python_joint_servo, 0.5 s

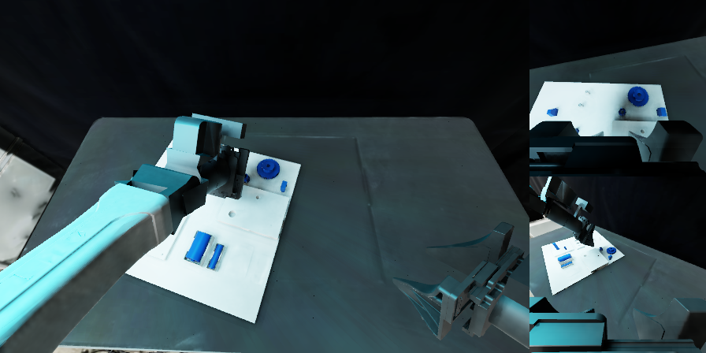R joints -6 61 47 -26 -34 -25, 298 -198 161, 69 49 -53, 58 -81 0, 73. L joints -15 115 87 -19 0 0, 490 119 70, 65 -17 -74, -26 -97 0, 47. Camera 238 19 530, 51 4 -86, 3 -100 -3
right.servo_j([-0.097, 1.066, 0.828, -0.457, -0.591, -0.430])
right.gripper.move(0.073)
left.servo_j([-0.265, 2.006, 1.511, -0.334, -0.003, 0.000])
left.gripper.move(0.047)

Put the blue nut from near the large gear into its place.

left.servo_j([-0.285, 2.048, 1.539, -0.278, -0.001, 0.008])
